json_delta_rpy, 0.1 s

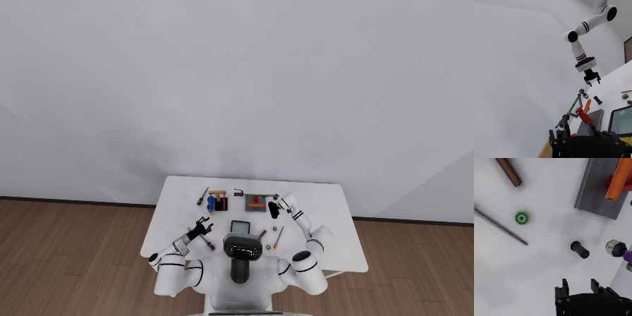R 415 -330 125, 32 -27 -91, 94 20 28, 44. L 290 168 204, 61 -79 1, -58 -46 -67, 36. Camera -102 11 1281, 63 -1 -78, -1 -100 0

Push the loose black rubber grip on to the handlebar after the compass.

{"right": {"position": {"x": -6.2, "y": 3.6, "z": -0.7}, "rotation": {"roll": -3.1, "pitch": -0.8, "yaw": 3.2}, "grip": 0.77}, "left": {"grip": 0.60}}
